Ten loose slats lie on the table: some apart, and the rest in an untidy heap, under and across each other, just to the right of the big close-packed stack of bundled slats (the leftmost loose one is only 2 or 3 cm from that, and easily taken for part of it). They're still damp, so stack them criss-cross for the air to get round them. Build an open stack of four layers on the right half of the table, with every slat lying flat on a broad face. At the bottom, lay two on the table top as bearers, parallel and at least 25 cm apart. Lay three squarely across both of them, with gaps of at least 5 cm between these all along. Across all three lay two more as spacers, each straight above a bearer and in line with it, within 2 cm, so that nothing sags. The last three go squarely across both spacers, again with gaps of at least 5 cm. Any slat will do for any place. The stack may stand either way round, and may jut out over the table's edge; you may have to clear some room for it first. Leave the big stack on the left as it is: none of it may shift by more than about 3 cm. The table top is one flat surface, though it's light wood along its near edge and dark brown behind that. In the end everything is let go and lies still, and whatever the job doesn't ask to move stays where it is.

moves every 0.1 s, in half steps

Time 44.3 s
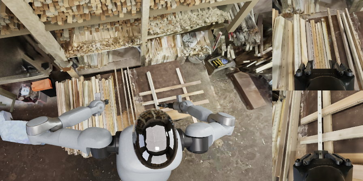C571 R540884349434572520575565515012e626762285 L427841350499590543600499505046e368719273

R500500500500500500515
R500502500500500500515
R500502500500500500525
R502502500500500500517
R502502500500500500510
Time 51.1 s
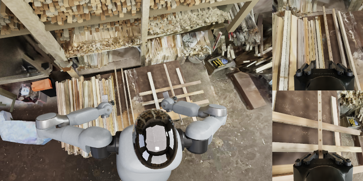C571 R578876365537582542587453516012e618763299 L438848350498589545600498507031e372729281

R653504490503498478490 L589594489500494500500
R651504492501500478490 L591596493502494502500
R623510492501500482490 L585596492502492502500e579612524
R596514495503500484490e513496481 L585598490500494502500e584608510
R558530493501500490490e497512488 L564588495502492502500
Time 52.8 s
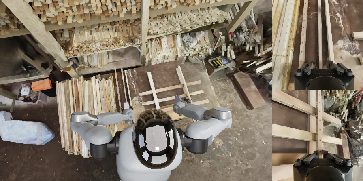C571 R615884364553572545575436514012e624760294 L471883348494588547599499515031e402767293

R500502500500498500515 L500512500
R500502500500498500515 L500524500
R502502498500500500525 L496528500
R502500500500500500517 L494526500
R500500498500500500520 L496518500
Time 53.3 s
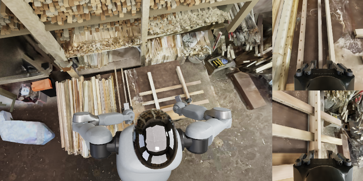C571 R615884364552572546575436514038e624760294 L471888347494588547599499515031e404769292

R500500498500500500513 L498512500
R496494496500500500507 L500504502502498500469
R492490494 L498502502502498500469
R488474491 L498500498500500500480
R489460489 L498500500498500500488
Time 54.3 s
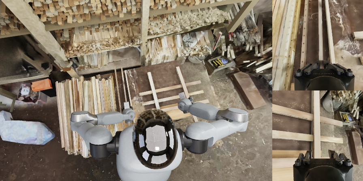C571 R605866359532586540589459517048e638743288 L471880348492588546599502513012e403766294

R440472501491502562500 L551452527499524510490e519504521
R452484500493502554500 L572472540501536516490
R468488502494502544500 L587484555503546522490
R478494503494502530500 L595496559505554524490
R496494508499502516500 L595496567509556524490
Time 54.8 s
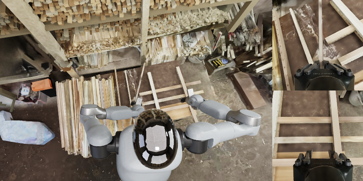C571 R594864358497594533598497518048e644733283 L491876356496587549596517478012e415768304

R498496506502502506500 L597498567511558525490e580502550
R504498504 L601498567511558525490e582498548
L595500565513556523490
L597498569519558521490
L595500567521558519490
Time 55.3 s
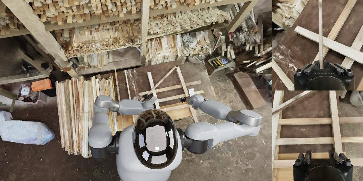C571 R593863359494594533599500517048e644732282 L522876373511580559562541433012e438765319

L595498567521558517490
L589496569523554515490
Re499492510 L583496568523552513490
Re499492510 L565500553520542509490
L548502549518530507490e534506494
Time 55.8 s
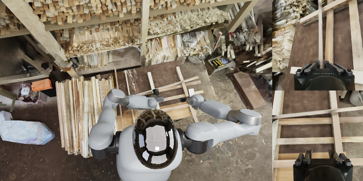C571 R593863359494594534599500517048e644731283 L545876385532571563522559422012e455760327

L526512531514518505490e513532473
L511522517506506502490
L500522508
L496512508
L498504506
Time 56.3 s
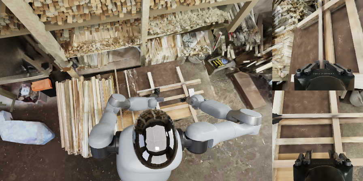C571 R593863358494594534599500517048e644731283 L548880388535569564516563424012e457766321

L500500504
hold
L500496504
L502496504
hold
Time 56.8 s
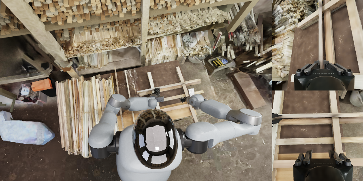C571 R593863359494594534599500517048e644731283 L548880388535569564516563424012e457767320

hold
hold
hold
L500502500502500500514
L500506500500500500514
L498508498500500500525
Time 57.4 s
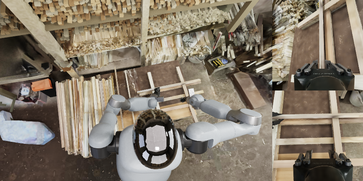C571 R593863359494594534599500517048e644731283 L548880388535569564516563424024e457768319

L498502500500500500517
L498500498500500500520
L498500498500500500513
L496496494500500500508
L495490490
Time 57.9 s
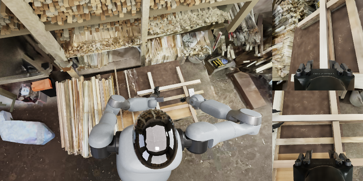C571 R593863359494594534599500517048e644732284 L547880388534569564516563424048e455768319

R488500499500500500483 L495474486e468502498
R476500499500500500483 L497460486e460498502
R438500499498498502488 L485438479496494496500
R412500497 L477418479496492494500
R376498500 L451400475493482488500
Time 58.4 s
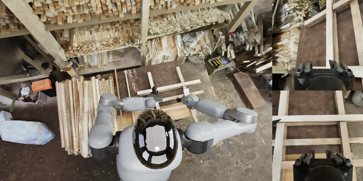C571 R582863358496594533599499516032e641737288 L539866385531569565522561424048e440765320

R356498499 L428398464489474485500
R338498496 L398396455487466481500
R338500494498498502500 L383398446483460477500
R338500494 L373414447483456477500e378458464
R336500493 L372428449485456477500e385468442
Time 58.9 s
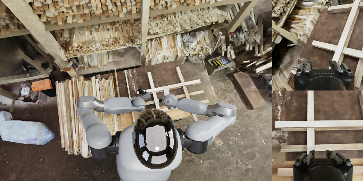C571 R544863358496595532599499516032e624755300 L507844376518574565559545432048e410757313

R342502494e400586533 L367460445483456477500
R344504494498500504500e390584526 L363480447483454477500
R344522494 L360492449483454479500
R344536494496500502500 L358494449483454479500e412444423
R350560492 L356494452483452479500e418432422
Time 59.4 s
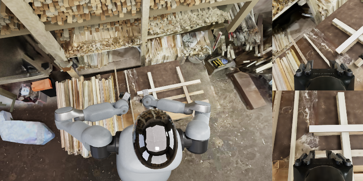C571 R505867357494595531599501517032e596772308 L468841363506582557589521460048e385746292

R354576492 L356496452483452481500
R382582490e364544491 L360496453483454481500
R404576491e381532484 L362496455483456481500
R440556491 L382496466487462485500
R462536494 L401498473489470487500
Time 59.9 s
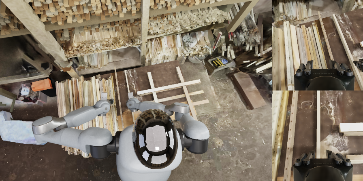C571 R480883356494595531599501517032e568780308 L435841352500589545600501496048e370727274

R486520497 L437500481492480492500
R494508496 L452500490496486498500e491480474
R496504496 L486500493498494498500e497496484
R496502496 L492500498
R496502496
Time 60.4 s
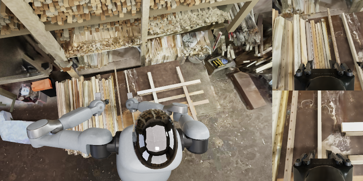C571 R479884356495595531599500516032e566781308 L427840350499590543600499505048e368723269

R496502496
R496502496
hold
hold
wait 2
R500512500
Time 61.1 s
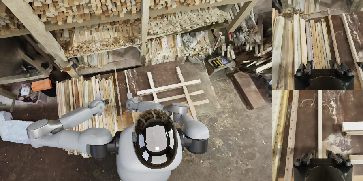C571 R479885356494595530599501517032e565781307 L427840350499591542600499505048e368723269

R500524500
R504528498
R504526498498502498500
R502518500
R500512500
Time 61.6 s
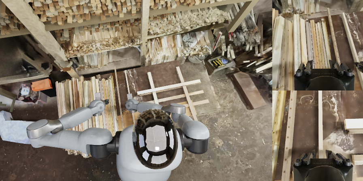C571 R479890356495595530599500516032e563781307 L427840350499591542600499505048e368723269

R502506500500500500469
R502504500500500500469
R502500500500500500480
R502500500500500500489
R502488500500500500489
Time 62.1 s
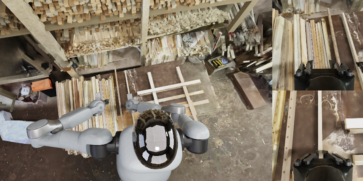C571 R479891356495595530599501516012e562781307 L427840350499591542600499505048e368723269

R502478500500500500489
R504450500500502502490
R506426502500504504490
R524424505501514510490
R542432502501522516490
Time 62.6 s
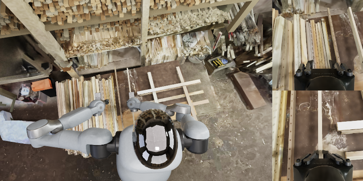C571 R483877355493595530600505509012e573781305 L427840350499591542600499505048e368723269

R579462490499536520490
R597482483501548524490
R617496476503554526490
R623496474505558526490
R631496477507560522490 L504504500500500500481
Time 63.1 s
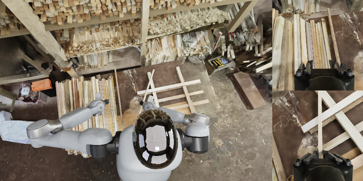C571 R510874352488592538589526464012e599781286 L427841350499591542600499505045e369724270

R627496477509560522490e580488378 L510506501500500500481
R629498475513558523490e567482371 L524524501502498498486
R632500473513560521490 L534540502
R634502473515560517490 L544566498500496500500
R631498479519560515490 L550582503502492500500
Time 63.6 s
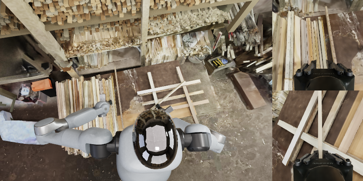C571 R543873347497583555551549429012e614776258 L435850351498590544600498508029e373734274

R627502475519558513490e493486371 L558594499502492500500
R621502476520554509490e467494366 L554596501502492502500
R601510475516546507490 L554596501502494500500
R581518482512536505490 L550596501502494500500e562590505
R548528493510522503490e439512439 L540588500500494502500e558580499
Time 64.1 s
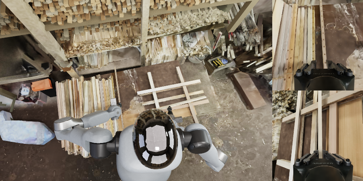C571 R567874343514575565519563424012e609774236 L449871352496588547599498512029e385755280

R526538495506512502490e429518446 L532578502500492502500
R514536491500508502490 L516552507
R512522497 L510534501
R504508504e477506487 L502516500
R500500508e479504487 L504506498
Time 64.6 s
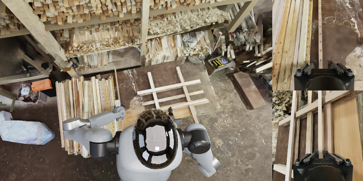C571 R570881343517573566515564425012e598777228 L454883352493588546599499516029e393764281

hold
hold
hold
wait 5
R500500500500500500515 L498512500
R500502500500500500515 L498524500
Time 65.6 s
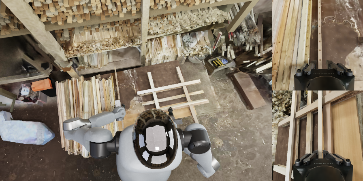C571 R570881343517573566515564425017e597777227 L454884352494588547599498516029e394765281

R500502500500500500525e475502483 L496530498
R500502500500500500517e469502478 L496526500
R502502494500502502520 L496518500
R502500496500500500513 L496510500
R500494494500498498507 L498506500500500500470
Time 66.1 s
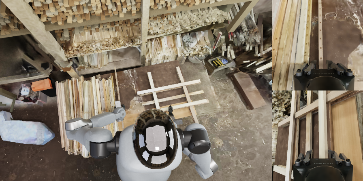C571 R571881343517573566514565425047e594777225 L454889352494588547599499516029e396767281

R496490492e477496475 L498502500500500500470
R497474488e478490465 L498500500500500500481
R497462482 L500500500500500500488
R513438491 L502488500500502502488
R530422496 L504476500500502504488
